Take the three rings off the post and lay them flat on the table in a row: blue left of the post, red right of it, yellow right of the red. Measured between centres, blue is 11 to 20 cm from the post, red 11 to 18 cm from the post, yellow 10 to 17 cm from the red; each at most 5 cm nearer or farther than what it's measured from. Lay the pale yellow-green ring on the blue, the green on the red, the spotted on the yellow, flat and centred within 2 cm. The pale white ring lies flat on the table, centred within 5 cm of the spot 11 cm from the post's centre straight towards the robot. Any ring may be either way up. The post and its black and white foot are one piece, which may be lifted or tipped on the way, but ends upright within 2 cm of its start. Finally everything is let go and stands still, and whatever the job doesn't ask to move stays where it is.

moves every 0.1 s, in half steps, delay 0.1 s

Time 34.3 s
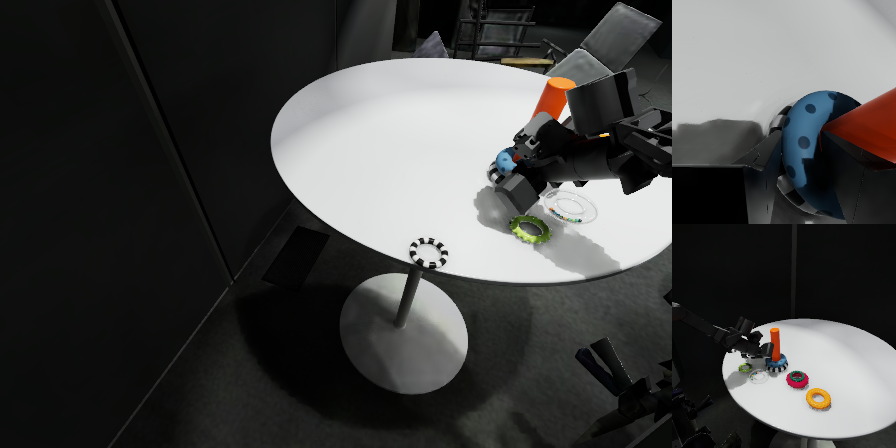C546 R582588372482565574574459554025

R502374501
R502358501
R501358498
R501374498
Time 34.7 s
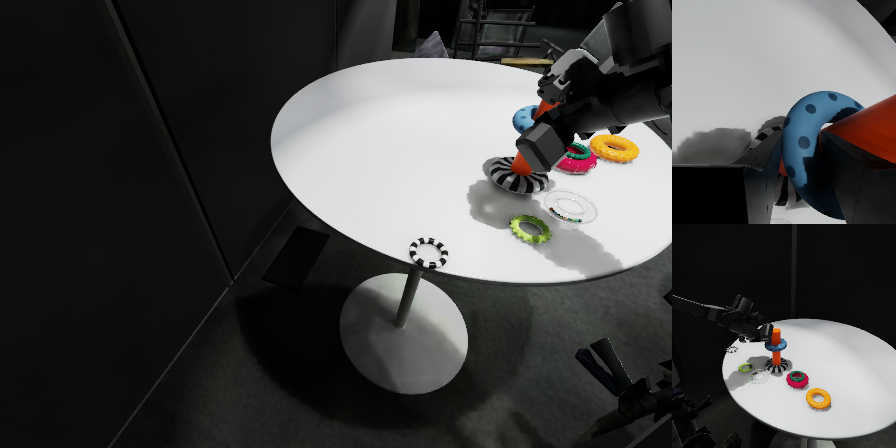C546 R582565373482565574574460554025

R501388498
R500420500
R500446500
R500474500
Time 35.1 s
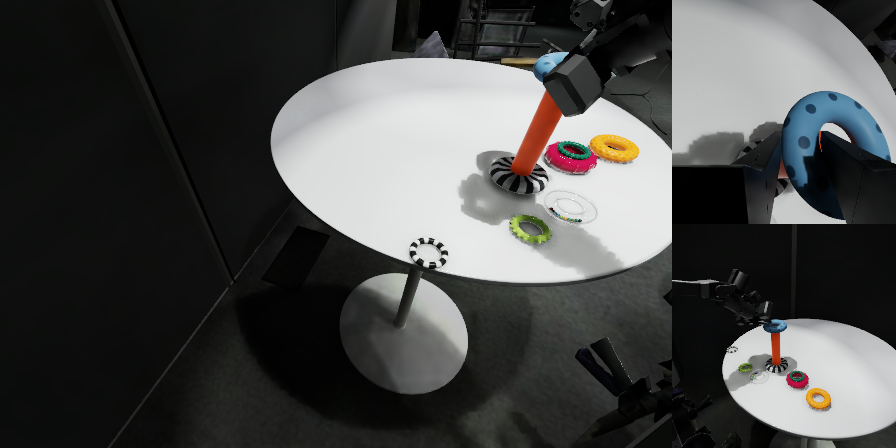C546 R582546373482565574574459554025

R500492500
hold
hold
R500494500
R500494500
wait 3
R482500487500496500490
R463502475499492502490
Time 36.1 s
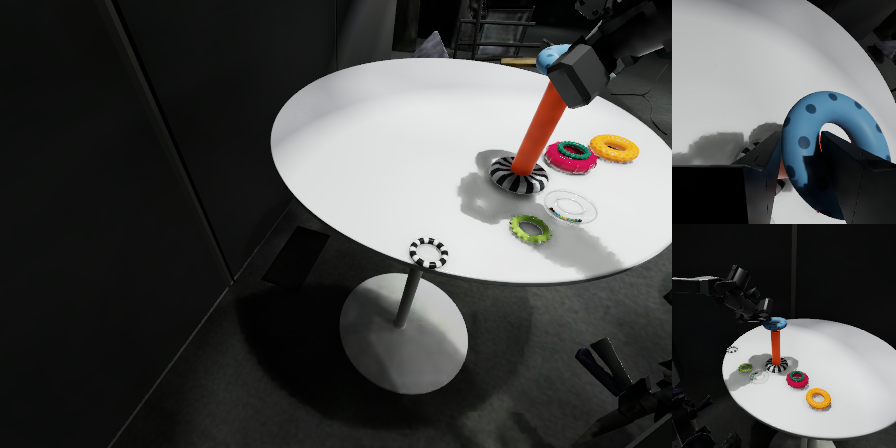C546 R582544372481565574574459554025

R431510454499484502490
R410514439499480502504
R407532435498480504500
R417548442498484504500
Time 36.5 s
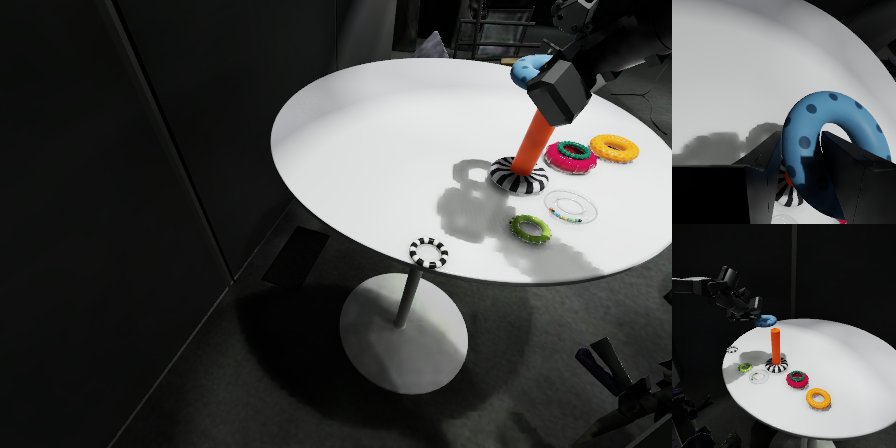C546 R568546363473564571568460562024

R443580462497488501490
R457602474498492499490
R469626482498494499504
R469634482497494501500
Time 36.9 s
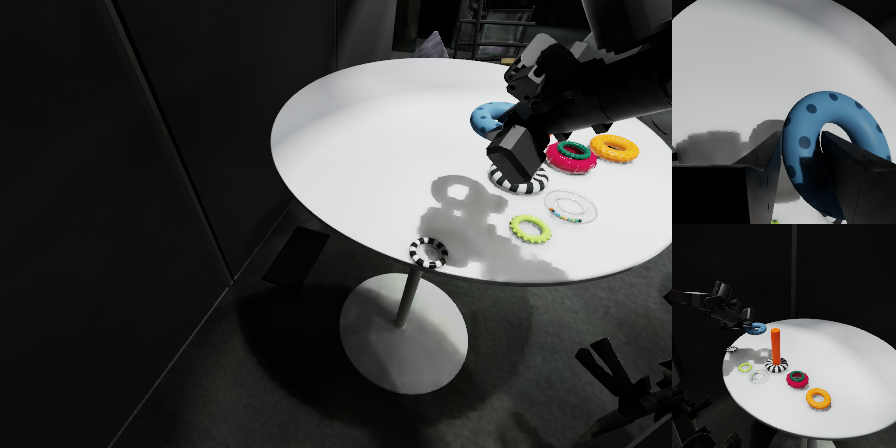C546 R557562355467565568563461567024

R472628484
R479620487498496499490
R488594492
R495572497
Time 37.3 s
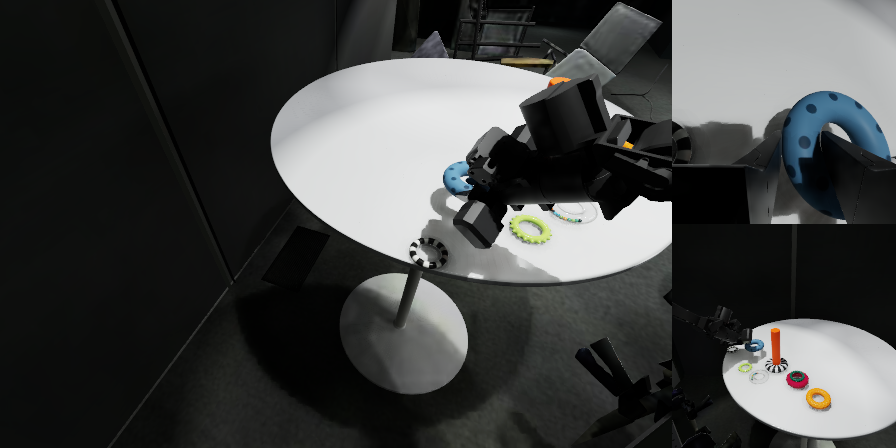C546 R552586351464566567561462570024

R499548502500500500504
R500534500
R503520499
R500506500500500500490
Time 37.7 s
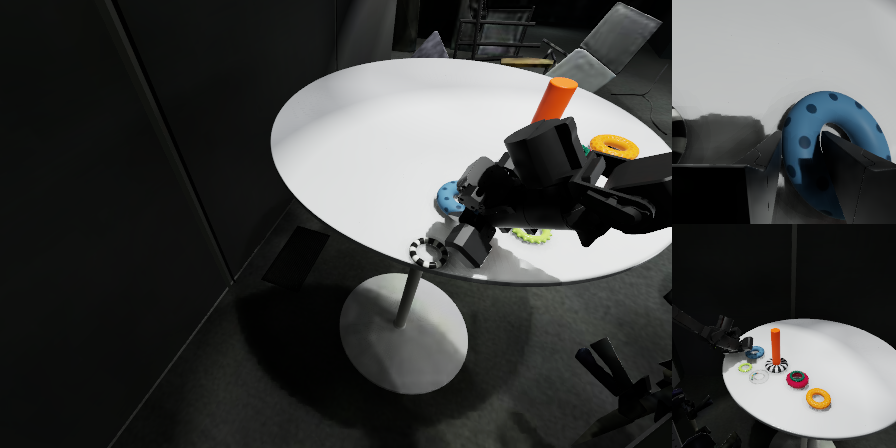C546 R552595351464565567561462570024

hold
R502504501498500499504
hold
hold
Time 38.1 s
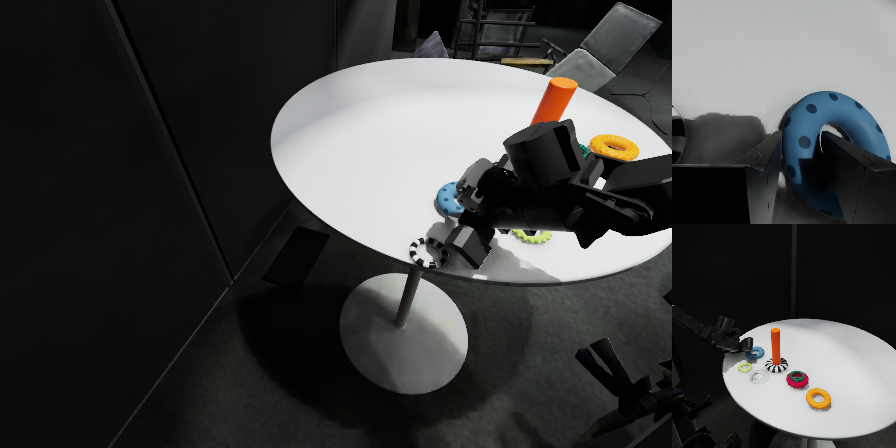C546 R552595351464565567561462570024

R500500500500500500490
hold
R503498499500500500526
R503494499500500500526
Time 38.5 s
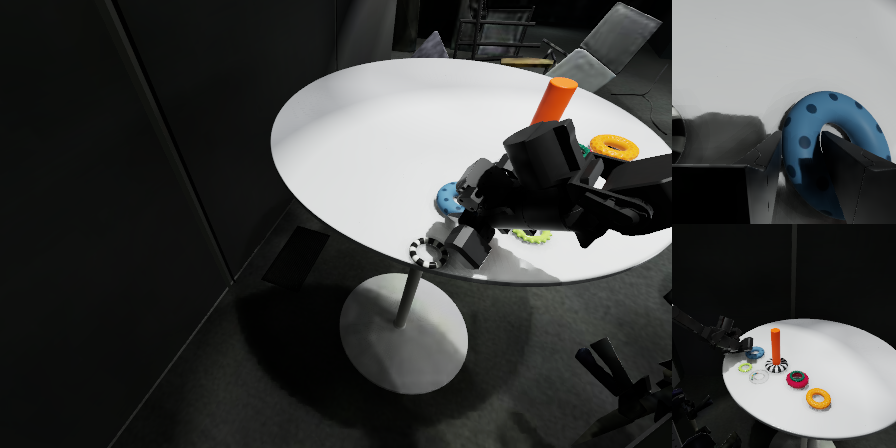C546 R552595351464565567561462570027

R503478495500500500518
R504464493
R523462480495502506500
R542466474491506509500
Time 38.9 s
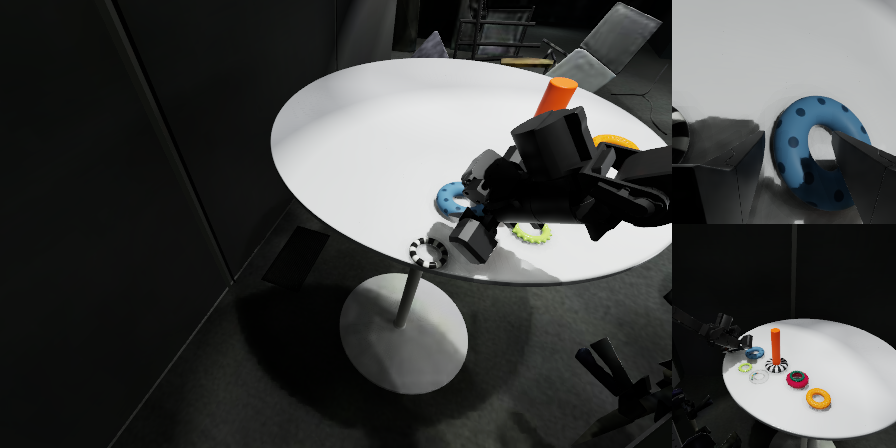C546 R553591350464565567561463570047

R572484464485512517500
R590498458481518524500
R601508455480520526500
R601508455478520525500
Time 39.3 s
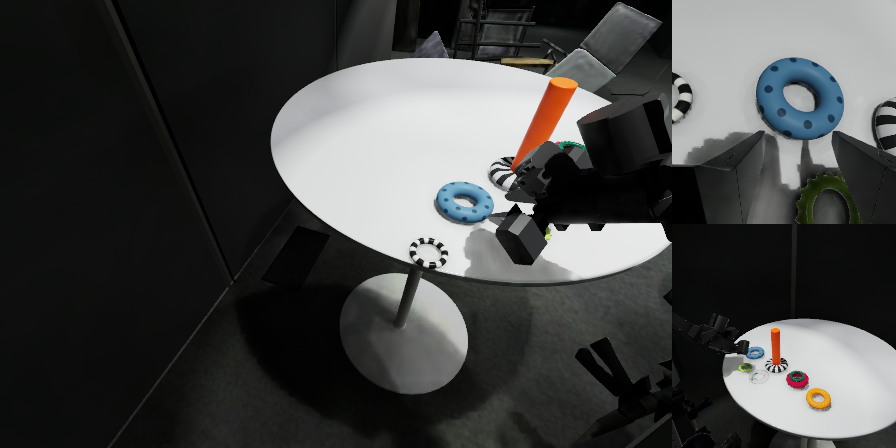C546 R568588343462568563572478566047

R588504459480516521500
R575504466485514517500
R549502478490510511500
R534500486494508508500
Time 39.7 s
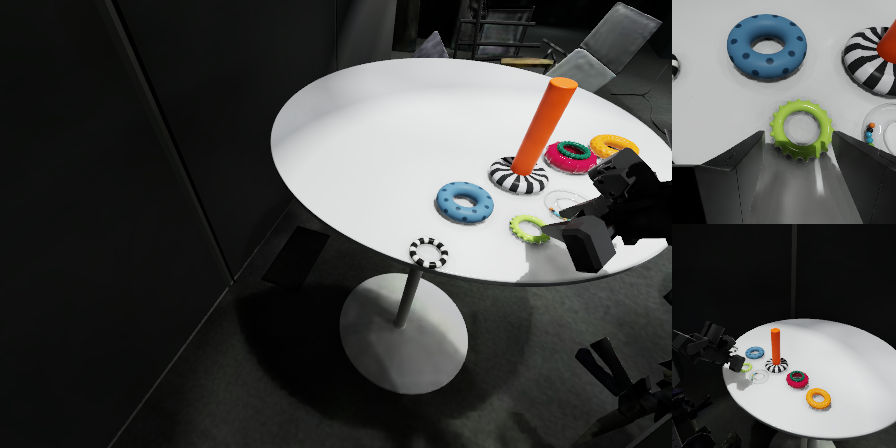C546 R585588336461570559581496559047

R514496494497502505500
R504500497
hold
hold
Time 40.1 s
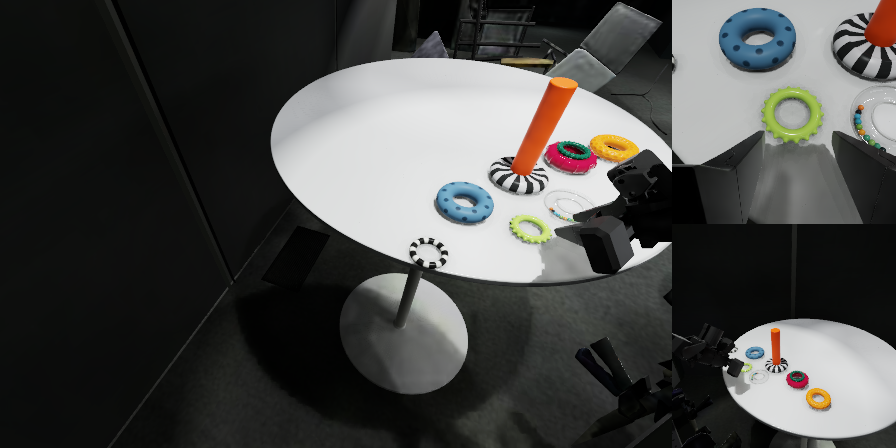C546 R588588335460570559582500557047

hold
hold
R492510507500506500531
R487520516500510500531
R482524522500514500517
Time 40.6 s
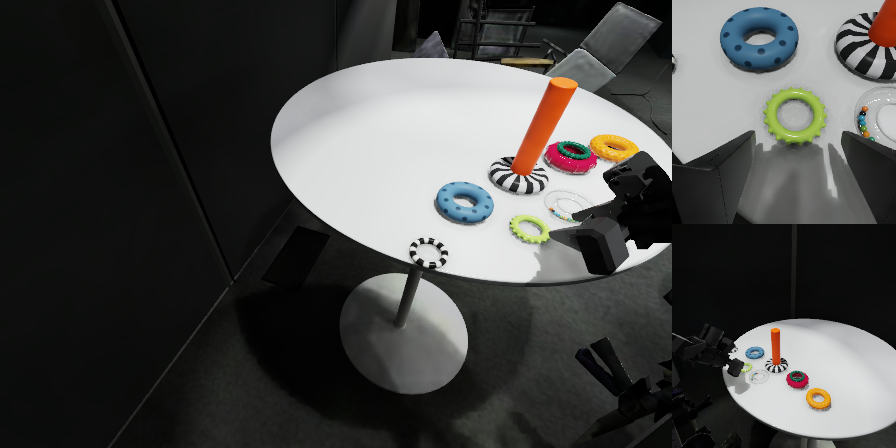C546 R587589335461570559583500556071

R483526525499514502500
R483528525499514502500
R483526525500512500500
R486522520500508500500
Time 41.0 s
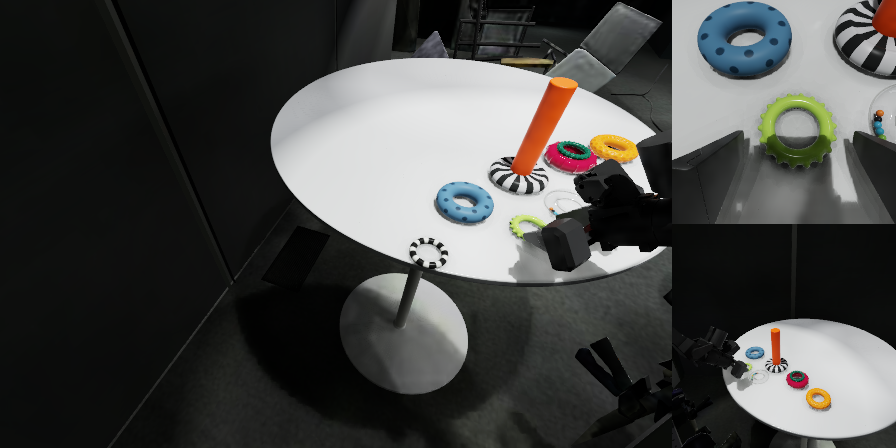C546 R583595340466570562588500548078

R489518517
R496510512
R497502505
hold
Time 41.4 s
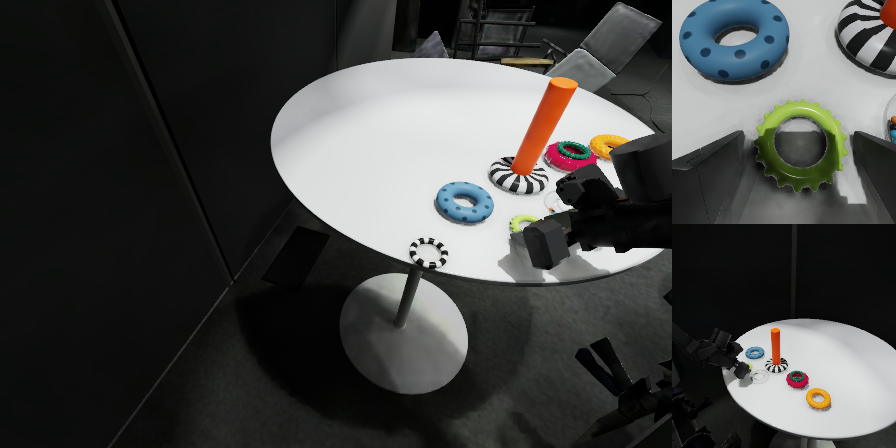C546 R582598343468570563589500545078

hold
hold
R500500500500500500473
R500500500500500500473
R500498500500500500487
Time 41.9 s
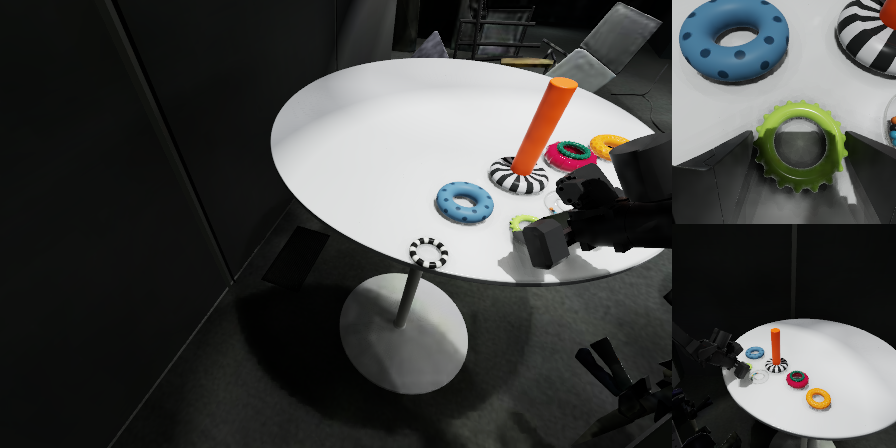C546 R582598343468570563589500545061

R500500500500500500495
R500500500500500500495
R500500500500500500494
R497476501500500500504
R495450502
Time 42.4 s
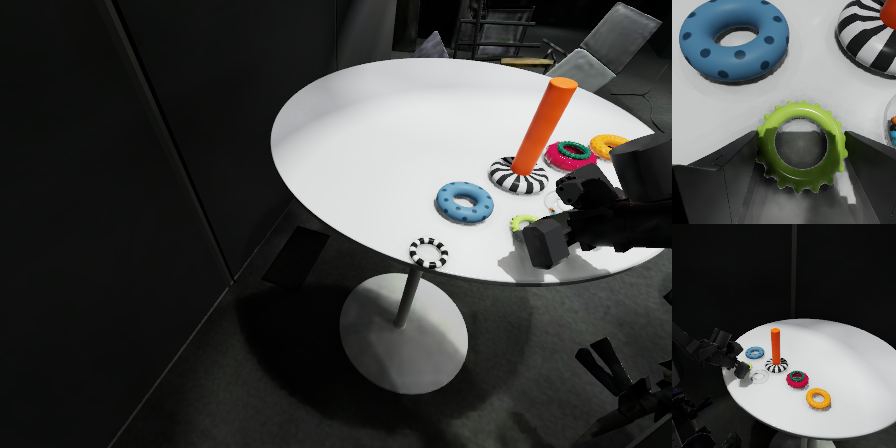C546 R582598343468571563589500545057

R464440518500488500500
R435444535500478500500
R419458540500474500500
R420472538503476499500
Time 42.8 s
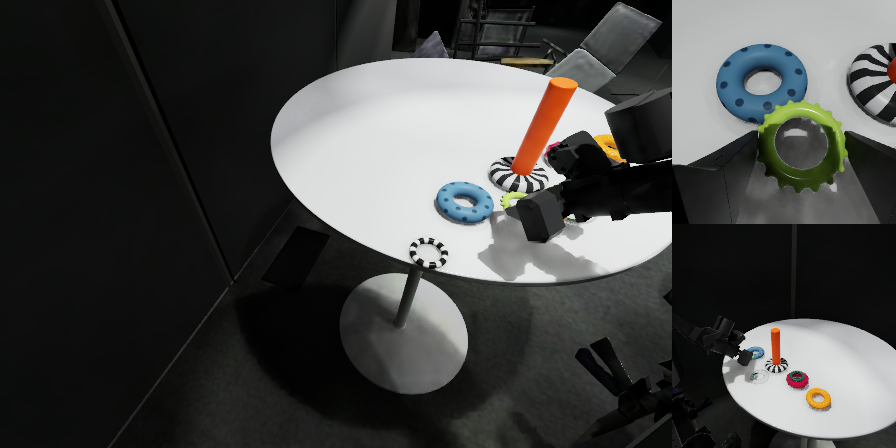C546 R573587348462570560585500553057

R440484530503482499500
R461490520500488500500
R482494509500494500500
R494498504
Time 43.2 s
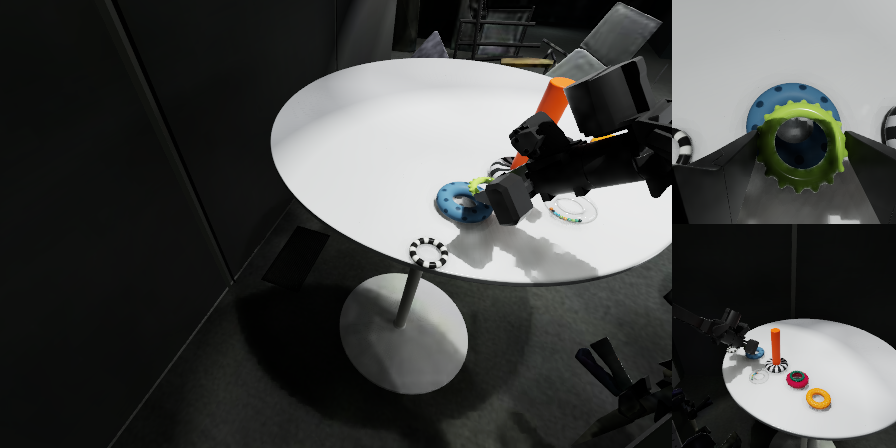C546 R562585353456570556578500562057

hold
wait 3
R485512517
R474526534
R477532533
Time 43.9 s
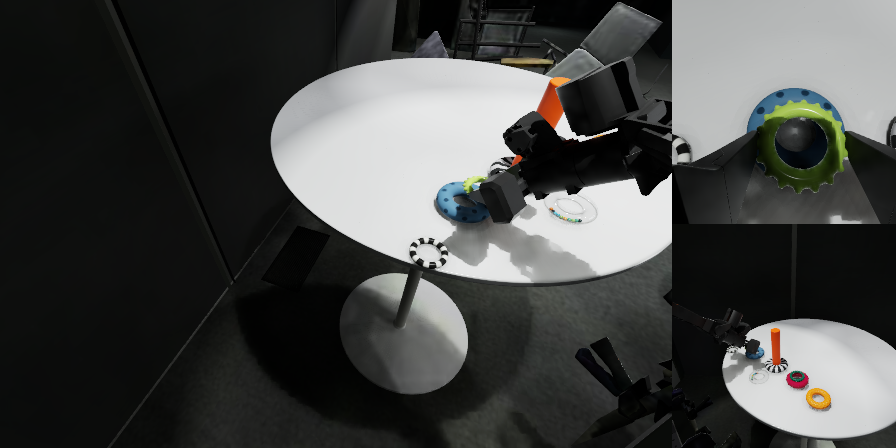C546 R560586355455570555578500563057

R485536521
R494522508
R498508504
hold
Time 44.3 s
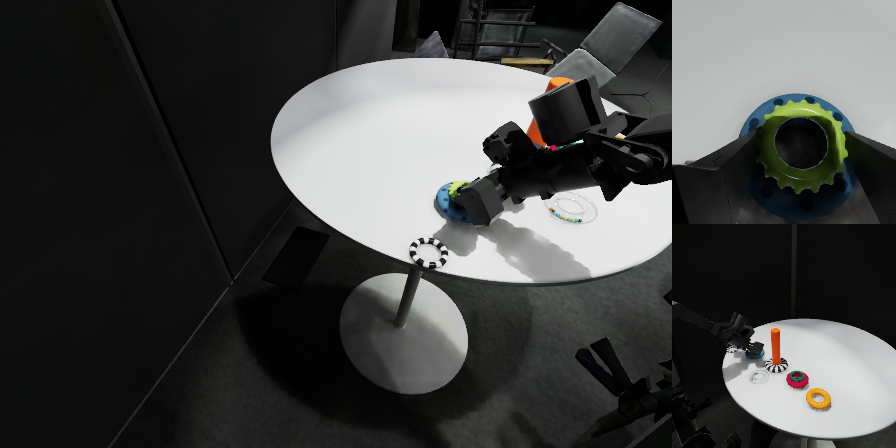C546 R558592359455570556578500563057

hold
R501502498498500499518
R501502498498500499518
R500500500500500500512
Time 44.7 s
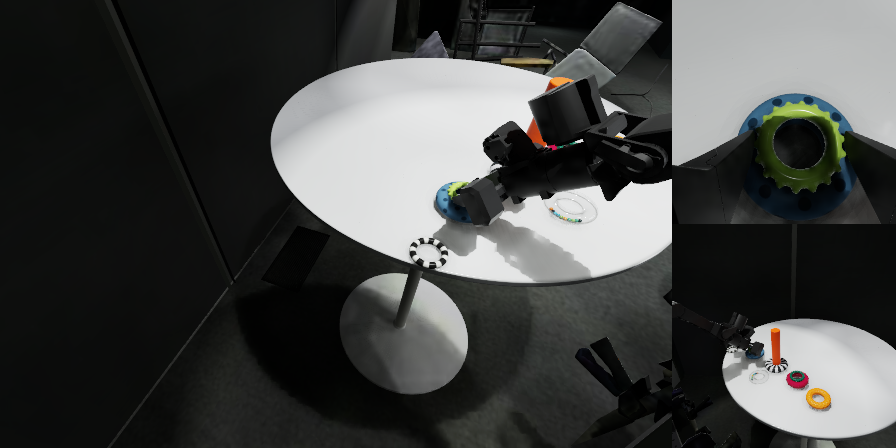C546 R558592359456570555578500563070

hold
R509482487
R515462474
R499466448502492501500
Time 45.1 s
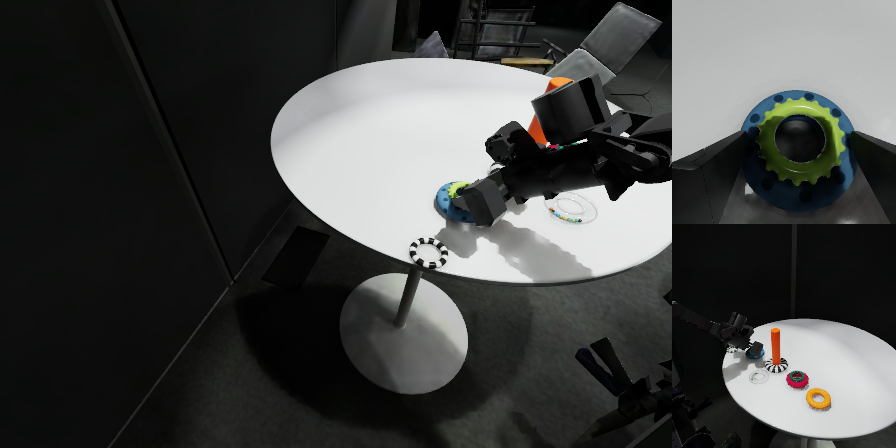C546 R559590357456571555578500563074

R477478430503486504500
R455500403503478504500
R441510390503476504500
R444512398504478504500
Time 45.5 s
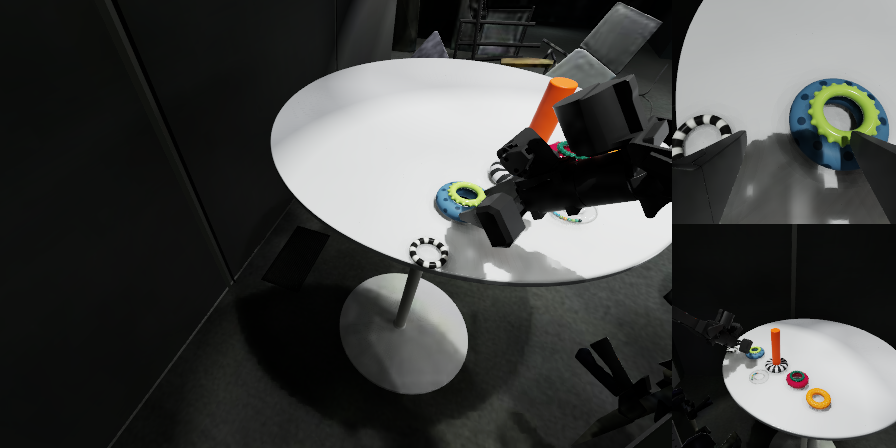C546 R554587342449569551571500571074

R450510412503480504500
R469504442503486504500
R480500461502492501500
R491498482
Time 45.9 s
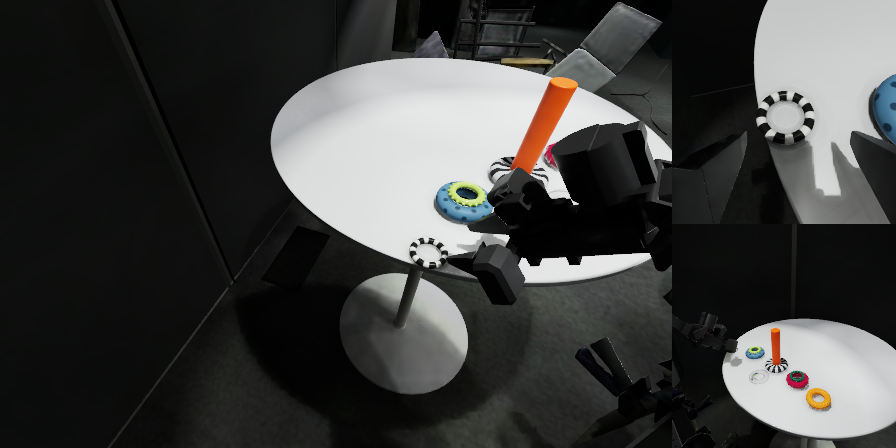C546 R545589326441567545561500579074

R497498496
hold
hold
R498496499
